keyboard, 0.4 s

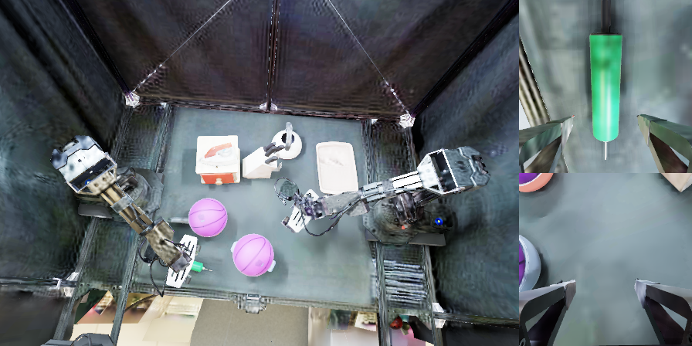R 118 959 245, -45 89 11, 55 18 81, 61. L -210 999 86, 0 100 -1, 26 1 97, 61. Camera 1042, 2 92 39, 100 -2 0

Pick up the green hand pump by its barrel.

L> f10
